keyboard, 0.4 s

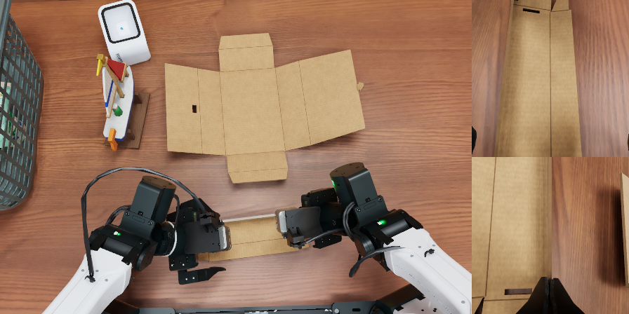R 112 857 173, -59 78 23, -11 -36 93, 3. L -41 836 116, 70 71 8, 11 0 -99, 97. Camera 901, 0 95 32, 100 0 0

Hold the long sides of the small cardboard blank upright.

R> f1 s1 x3
